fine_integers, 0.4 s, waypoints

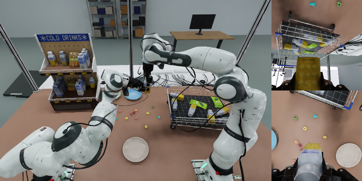R 456 -108 432, 0 0 -100, -98 -20 0, 46. L 454 -106 390, 19 -85 -50, 98 22 -1, 46. Camera -361 8 996, 79 -3 -61, -4 -100 0
45563,-10764,43166,-24328,19873,6,4592,45449,-10587,39027,13742,17197,-8005,4626

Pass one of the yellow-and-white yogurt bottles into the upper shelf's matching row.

45448,-10549,43131,-24322,19881,10,7976,45360,-10902,39234,13763,17082,-8130,625
